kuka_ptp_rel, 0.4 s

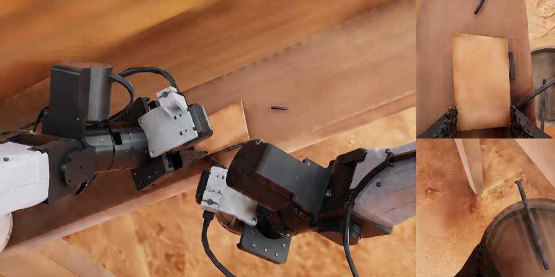R joints 56 152 100 3 -4 -5, 332 72 -86, 31 58 -75, 88 -47 1, 0. L joints -31 135 86 -4 25 53, 436 94 -9, 25 -65 -71, -96 -6 -28, 44. Camera 1 5 710, 51 8 -86, -22 -95 -22

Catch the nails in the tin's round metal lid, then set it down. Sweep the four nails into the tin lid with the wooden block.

R: PTP_REL {A1 0.11, A2 -0.41, A3 -0.50, A4 0.20, A5 0.61, A6 0.39}
R: GRIP(0.0)
L: PTP_REL {A1 -0.11, A2 0.07, A3 0.36, A4 -0.46, A5 -0.21, A6 0.28}
L: GRIP(37.5)
